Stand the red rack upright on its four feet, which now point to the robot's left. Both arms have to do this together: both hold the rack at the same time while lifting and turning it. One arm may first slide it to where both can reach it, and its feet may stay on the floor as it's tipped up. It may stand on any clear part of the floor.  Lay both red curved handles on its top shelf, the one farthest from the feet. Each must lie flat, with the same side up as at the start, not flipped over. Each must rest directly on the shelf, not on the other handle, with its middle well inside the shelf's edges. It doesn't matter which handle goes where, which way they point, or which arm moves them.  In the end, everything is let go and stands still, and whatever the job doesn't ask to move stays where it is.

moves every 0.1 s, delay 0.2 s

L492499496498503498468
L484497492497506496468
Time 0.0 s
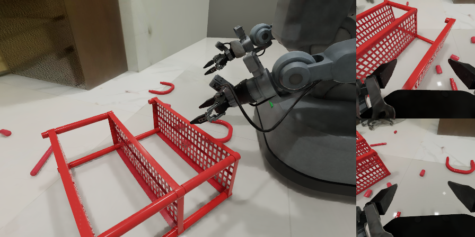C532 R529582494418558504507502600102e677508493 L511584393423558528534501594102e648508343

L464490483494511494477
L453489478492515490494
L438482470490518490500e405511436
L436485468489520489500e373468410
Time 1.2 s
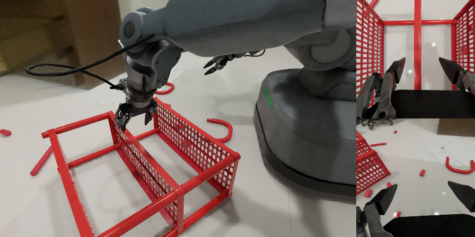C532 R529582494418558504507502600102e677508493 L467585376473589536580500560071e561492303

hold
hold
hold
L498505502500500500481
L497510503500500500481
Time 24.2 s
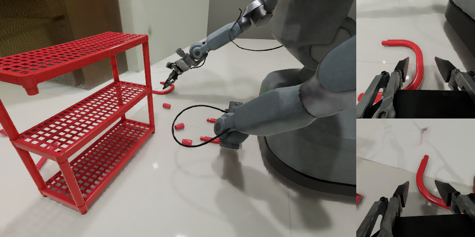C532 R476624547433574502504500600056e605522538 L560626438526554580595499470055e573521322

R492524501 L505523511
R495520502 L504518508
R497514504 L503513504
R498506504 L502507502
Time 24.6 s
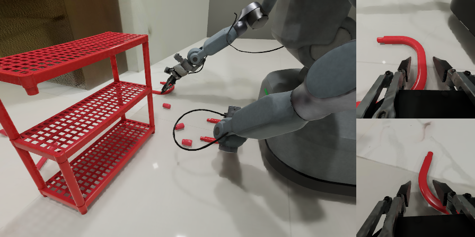C532 R473631545432574502503500600047e598525533 L560632442525554580595500470047e573526327

R499502501 L502503502
L502501501
L502500501
L503500501
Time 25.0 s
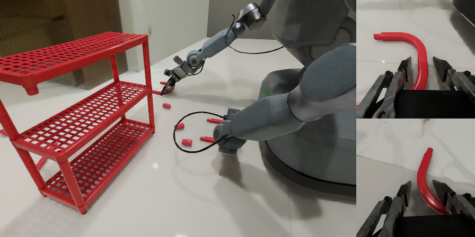C532 R472635546433574502504500600047e595526532 L560635443525554580595499470047e573527330

L503500501
L503500501
L503500501
L503500501
L502500501
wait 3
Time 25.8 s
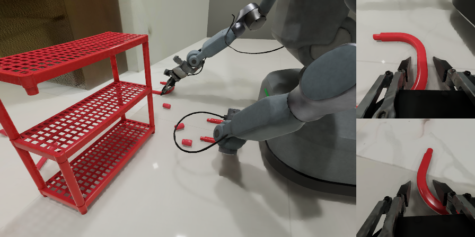C532 R472635546433574502504500600047e595526532 L561635443526554580595500470047e573527330

R500500500500499500460 L501500500500500500460
R500500500500499500460 L501499500500500500460
R500499501500500500465 L500499500500500500465
R500499502500500500483 L500499500500500500482
R500499502500500500483 L499499500500500500482
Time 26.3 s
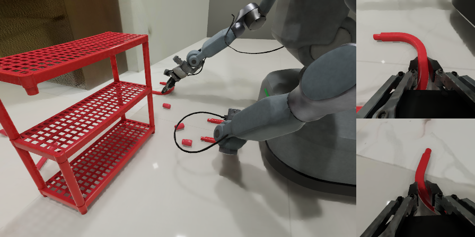C532 R472635546433574502503500600019e595526532 L561636443526554580595499470019e573527330

R500499502500501500483 L499499500500500500482
R501494502 L500494500
R501489501 L499489500
R500480502 L500479501
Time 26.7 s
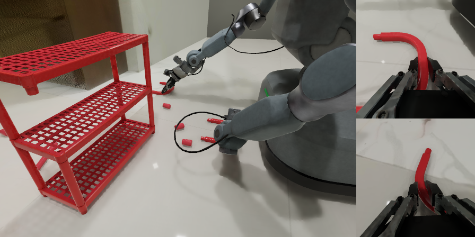C532 R472635546433574502503500600019e595526532 L561635443526554580595499470019e573527330

R499473501 L499472501
R498472501 L499471502
R498476499 L499474503
R499487499 L500484503
